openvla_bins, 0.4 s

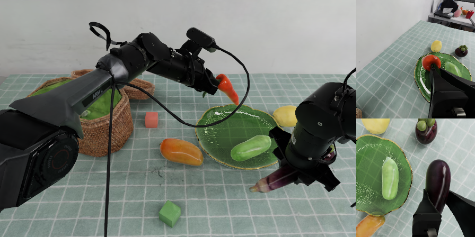R 241 110 509, 16 56 81, 53 65 -55, 38. L 87 -90 607, 69 14 71, 52 58 -63, 10. Camera 517, 1 -74 -68

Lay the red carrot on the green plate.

128 128 128 128 128 128 74 163 156 115 126 126 129 0
